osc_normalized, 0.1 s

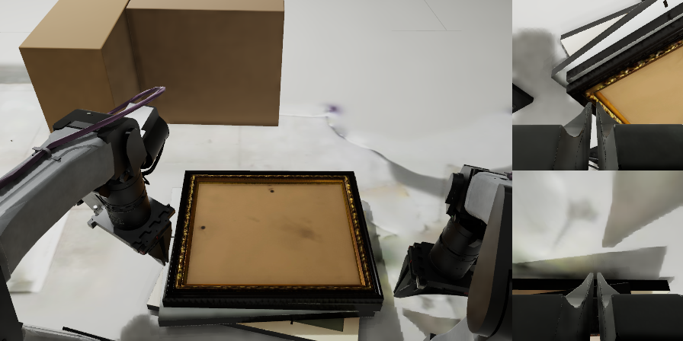R 184 -233 38, 0 10 -100, -99 13 2, 3. L 178 163 124, 15 3 -99, 85 -51 11, 4. Camera -241 7 698, 73 1 -68, 3 -100 1

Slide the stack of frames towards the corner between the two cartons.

[0.016, -0.008, -0.014, 0.020, -0.001, -0.024, 0.95, -0.130, -0.091, -0.041, 0.042, 0.024, -0.099, 0.93]
